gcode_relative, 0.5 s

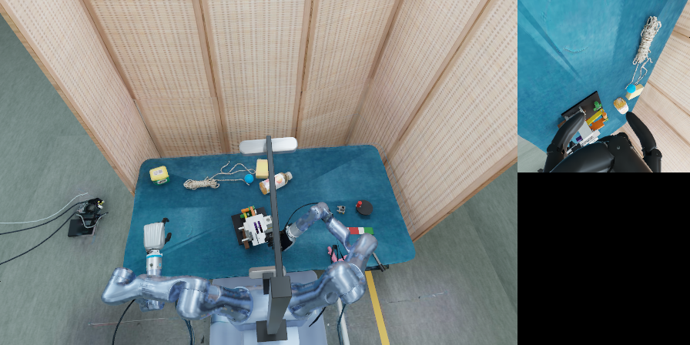R 285 0 110, 28 96 3, 4 2 -100, 2, tips -25 101 101, -48 105 127, -52 87 95, -55 85 65, -70 83 53. L 332 409 206, 53 -50 -69, 82 7 57, 47, tips 24 96 122, 45 130 140, 38 76 82, 48 74 63, 62 70 51. Camera -181 36 1406, 54 -2 -84, -6 -100 -1

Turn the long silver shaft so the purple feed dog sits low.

T1 G91 G1 X1.3 Y0.0 Z0.5 A0.0 B0.0 C0.0 S0.0
T2 G91 G1 X0.0 Y0.0 Z0.0 A0.0 B0.0 C0.0 S52.6
